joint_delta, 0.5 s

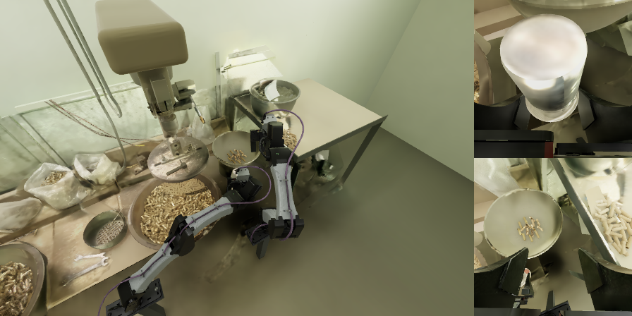R joints -26 50 77 -49 -5 -3, 236 -417 375, 87 -32 -37, -34 -94 1, 87. L joints -81 153 147 -35 -60 -31, 228 -271 148, 91 -25 -32, -29 -95 -9, 72. Camera -324 30 999, 61 -34 -72, -48 -88 0

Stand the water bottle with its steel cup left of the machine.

L500483500518491493459
